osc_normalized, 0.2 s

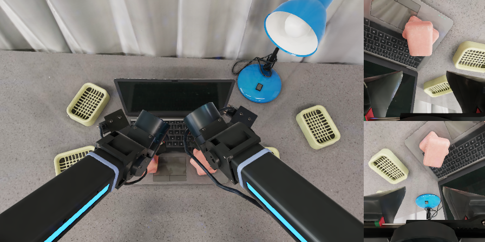R 330 -119 180, 29 -19 -94, 58 82 1, 70. L 338 100 152, 33 14 -93, -45 89 -2, 70. Camera 152 -3 844, 36 -2 -93, -2 -100 2

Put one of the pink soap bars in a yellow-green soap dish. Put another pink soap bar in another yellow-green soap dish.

[0.067, 0.116, -0.191, 0.200, 0.227, -0.150, -0.66, 0.023, -0.042, -0.164, -0.044, 0.104, 0.038, -0.68]
